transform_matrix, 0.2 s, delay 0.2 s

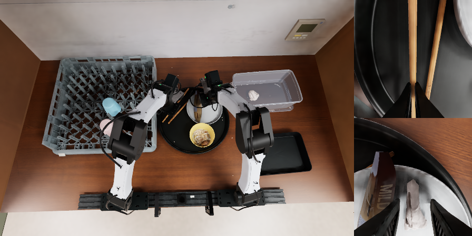R 475 -143 26, 32 8 -94, 28 -96 1, 42. L 413 46 40, 9 -13 -99, -58 -81 6, 6. Camera 34 29 919, 36 -1 -93, -3 -100 0
right matrix: 0.903 0.282 0.323 0.475 0.270 -0.959 0.082 -0.143 0.333 0.013 -0.943 0.026; gripper: 0.042
left matrix: 0.806 -0.585 0.089 0.413 -0.572 -0.809 -0.134 0.046 0.151 0.057 -0.987 0.040; gripper: 0.006

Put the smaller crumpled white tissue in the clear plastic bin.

right matrix: 0.910 0.296 0.291 0.469 0.283 -0.955 0.087 -0.147 0.303 0.003 -0.953 0.013
left matrix: 0.970 -0.009 0.242 0.403 0.024 -0.991 -0.132 0.097 0.241 0.134 -0.961 0.164; gripper: 0.000
